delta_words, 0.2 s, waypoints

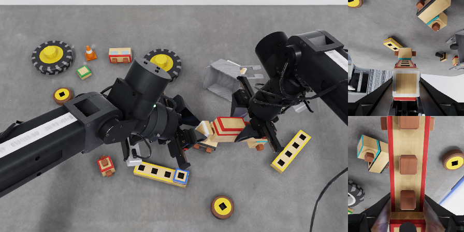R 135 572 302, -41 91 -12, 27 0 -96, 31. L 56 528 283, 73 66 19, -26 2 96, 31. Camera 716, 1 86 51, 100 -1 0

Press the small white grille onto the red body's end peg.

R left 2 near 1 tipaway 0 close 31 L right 1 up 2 near 1 tipaway 0 close 31
